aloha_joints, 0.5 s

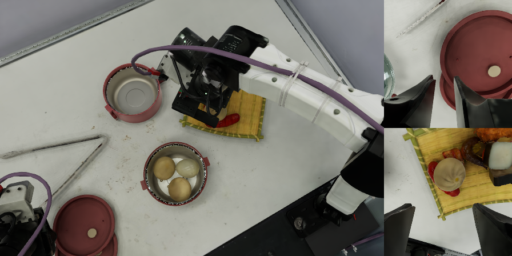R joints 24 109 96 -69 1 -13, 337 -166 128, 16 6 -98, 60 -80 5, 75. L joints 2 75 48 -39 9 17, 263 300 81, 40 -13 -90, -30 -96 1, 24. Camera 158 2 775, 23 -14 -96, -48 -88 1
[0.038, 1.305, 0.832, -0.687, 0.159, 0.297, 0.27, 0.421, 1.896, 1.682, -1.196, 0.012, -0.223, 0.86]

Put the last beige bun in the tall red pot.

[0.038, 1.305, 0.832, -0.687, 0.159, 0.297, 0.27, 0.371, 1.854, 1.617, -1.094, -0.029, -0.147, 0.86]
